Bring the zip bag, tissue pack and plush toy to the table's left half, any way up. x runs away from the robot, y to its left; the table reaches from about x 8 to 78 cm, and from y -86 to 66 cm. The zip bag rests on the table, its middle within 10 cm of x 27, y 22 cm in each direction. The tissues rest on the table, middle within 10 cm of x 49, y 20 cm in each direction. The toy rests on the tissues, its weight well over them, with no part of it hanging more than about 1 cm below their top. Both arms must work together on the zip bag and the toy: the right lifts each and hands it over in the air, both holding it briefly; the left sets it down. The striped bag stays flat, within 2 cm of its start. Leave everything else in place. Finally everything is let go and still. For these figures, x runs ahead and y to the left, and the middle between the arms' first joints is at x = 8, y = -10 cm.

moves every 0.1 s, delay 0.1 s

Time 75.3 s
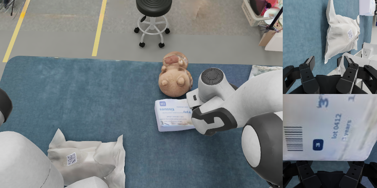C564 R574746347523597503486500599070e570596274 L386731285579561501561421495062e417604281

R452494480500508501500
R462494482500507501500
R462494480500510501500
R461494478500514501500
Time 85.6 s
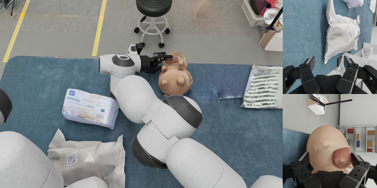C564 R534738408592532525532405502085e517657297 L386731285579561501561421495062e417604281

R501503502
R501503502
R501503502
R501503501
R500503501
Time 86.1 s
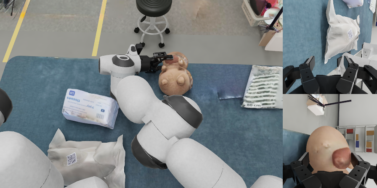C564 R534738408592531525531405501085e517657297 L386731285579561501561421495062e417604281

R500503501499500500470
R500502501499500500470
R500503500499500501473
R500505500499500501478
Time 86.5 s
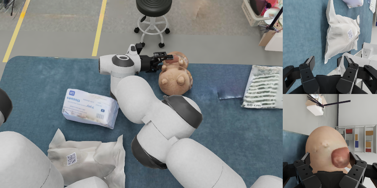C564 R534738408592530525531405501077e517657297 L386731285579561501561421495062e417604281

R500505500499500501478
R500505500499500501478
R500505500
R500505500
R500505500
R500505500
R500505500
R500505500
R500505500
R500505500
R500505500
R500505500
R500505500
R500505500
R500501500502499501490 L501494505500501499507
R500496500504498501490 L503488511500502498507
R500485500511495502490 L506472525499505494513
R500475500517493503490 L509457538499507491508
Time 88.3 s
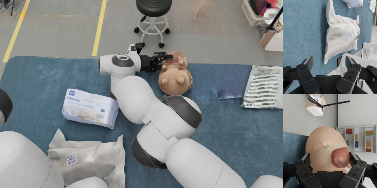C564 R534737409592529527531405499077e517657297 L386730286580561501561421494070e418604281

R500470495517492503490 L508451543498508491513
R500468489515492504490 L507452542496507492507
R501468485512492504490 L506454537495507492505
R503472484508495503490 L504465525495505494500
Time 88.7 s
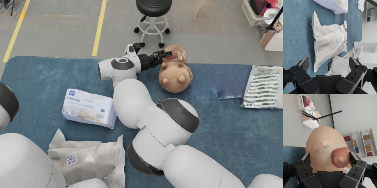C564 R532732412589523540532406484077e514653292 L390718298584554495553416489084e421603282

R500473479505493503490 L506469525495505494500
R496472475503490503490 L509470527495505493500
R493471472502488503490 L512468532495505492500
R491471467500486502490 L517473538496505493500
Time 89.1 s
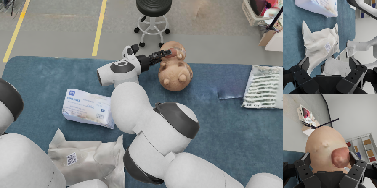C564 R530726410584520550534408479077e512645286 L393710306587549489547413487084e422603283

R490472463498486502490 L521480541496505493500
R490474462497485502490 L525485542495505493500
R496481467497489503490 L518490530495503495500
R497482467496489503490 L518494529495503495500
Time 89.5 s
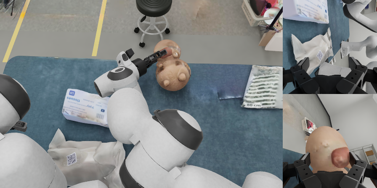C564 R523719405576518563537409482077e511636277 L401705317589544484541410485084e424603285

R496482468496488502490 L519495531495503495500
R493480467497487502490 L523495535495503494500
R496483470497490502490 L519496530495503495500
R494483468496489502490 L520497532495503495500
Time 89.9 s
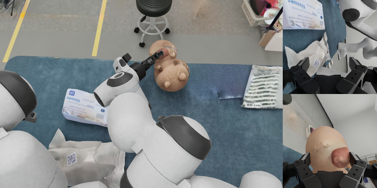C564 R518715400567518572539409487077e513628271 L408704325590540481537409484084e426605288

R493483468496487502490 L521497534495503495500
R491482467497486502490 L524496537495503494500
R496485469496489502490 L519496531495503495500
R495487468496489503490 L520496532495504495500
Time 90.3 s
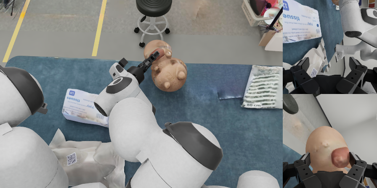C564 R513710396557518580540409492076e515621265 L416704334591536478533407484084e427606292

R493487467496487502490 L521496534495504495500
R490487466496485502490 L524495538495504495500
R494490469496489502490 L518496531495504496500
R493493467496489502490 L519496532495504495500
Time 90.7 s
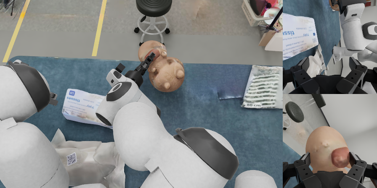C564 R508706391546518587541409497076e519615260 L424704343591533474529406484084e429609296

R491496466496487502490 L520496534495504495500
R488497464496485502490 L523496539495504494500
R492499467496488502490 L518497532495504495500
R491500466496488502490 L520497533495504495500
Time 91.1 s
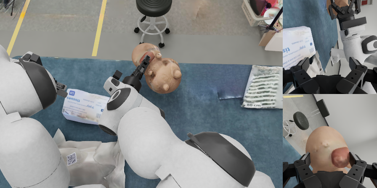C564 R502704385534518592541409502076e524610256 L432704352591529471525405484084e430612300

R489500465496487502490 L521496535495504495500
R486501463496485502490 L523495539495505495500
R490501467496488502490 L518496532496505496500
R490501467496488501490 L520496532496505496500
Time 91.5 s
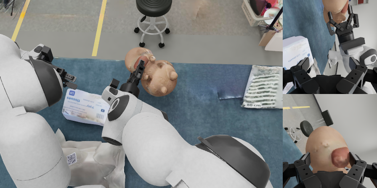C564 R496703379522518596540409508076e528606253 L440704361591525468521403484084e431616305

R489501466496487501490 L522496534496504495500
R486501464497486501490 L525495537495504495500
R490501469497489502490 L519496530495504496500
R493501472497491502490 L523496529496504497500
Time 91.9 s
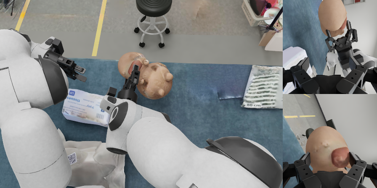C564 R491704373510518598539409513076e531603252 L448704369591521465517403484084e432621309

R496500475497492501490 L524496527496503497500
R497500477497493501490 L525494526496503497500
R498500479497494501490 L523495524496503498500
R500500481497495501490 L515495518496502499500
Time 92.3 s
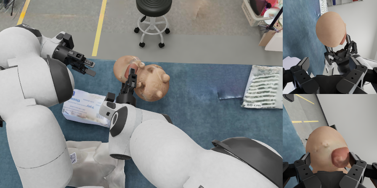C564 R487704369503519598538409516076e533602251 L456704376591519463514402485084e434624313

R502500483498496501490 L512496515497501499500
R503500485498497501490 L510496514497501500500
R504501486498498501490 L510496513
R503500486498498501490 L510496513
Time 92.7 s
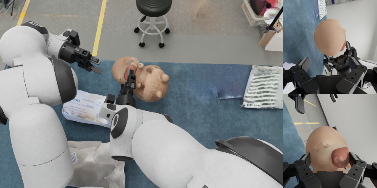C564 R487704368501519598538409518076e535601251 L461704378591518462513402485084e435626314

R503500486498498501490 L509497513
R503499488 L508498513
R503498492 L508498512
R502497496 L506498511
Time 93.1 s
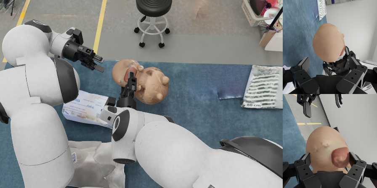C564 R487704365499521598538410520076e537600251 L465704380590518461513402485084e436626314

R501497499 L505498510
L504497510
L502497509
R499501501 L501497509
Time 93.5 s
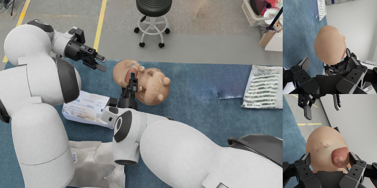C564 R488703365499521598539410520076e540598251 L466704381590518461513402485084e437626315

R499501501 L500497508
R499501501 L500498508
R499501501 L500498508
R499501501 L500498508
R499501501 L500498507
R499501502 L499498504
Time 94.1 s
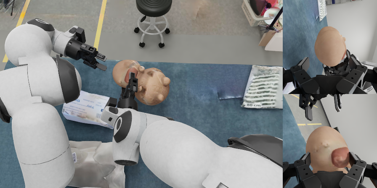C564 R488703365499521598539410520076e539598251 L467704382590518461514402487084e437627315

R499501502 L498498502
R499501502 L497498500
R499501502 L498498499
L499498498
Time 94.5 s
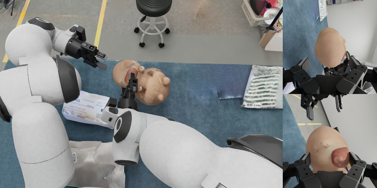C564 R488704365499521598538410520075e539599251 L466704383590518461514402487084e437628316

R498500502 L500498498
R498499501 L501498498
R499499501 L501498498
L501499498
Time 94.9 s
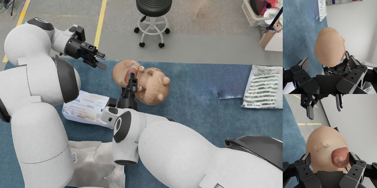C564 R487704365499521598538409520075e539599251 L466703383590518461514402487084e436628316

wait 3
L506501497501499500500
L513503494
L523505490502498499500
L529507487502497499500
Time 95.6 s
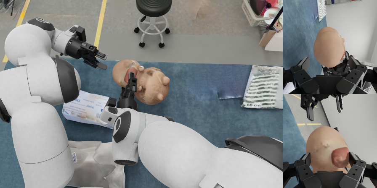C564 R487704365499521598538410520075e539599251 L467703382590516460513402488084e437628315

L530507486503496500500
L527507486504496500500
L523506487504497499500
L518505489504497499500
